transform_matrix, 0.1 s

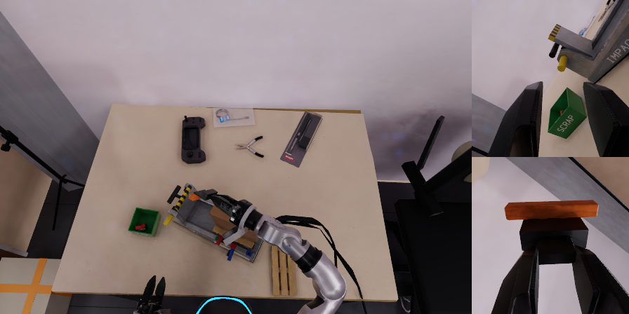R 353 46 351, 51 85 -9, -47 36 81, 26. L 165 223 124, 97 -20 12, 0 -51 -86, 33. Camera 67 -24 1099, 48 3 -88, 5 -100 -1
right matrix: -0.721 -0.468 0.512 0.353 0.371 0.364 0.854 0.046 -0.586 0.806 -0.089 0.351; gripper: 0.026
left matrix: -0.229 0.004 0.973 0.165 -0.839 -0.507 -0.196 0.223 0.493 -0.862 0.119 0.124; gripper: 0.033

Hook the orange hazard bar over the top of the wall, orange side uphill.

right matrix: -0.652 -0.574 0.496 0.333 0.257 0.447 0.857 0.078 -0.714 0.686 -0.144 0.348; gripper: 0.000
left matrix: -0.228 0.004 0.974 0.166 -0.840 -0.507 -0.195 0.223 0.493 -0.862 0.119 0.124; gripper: 0.034
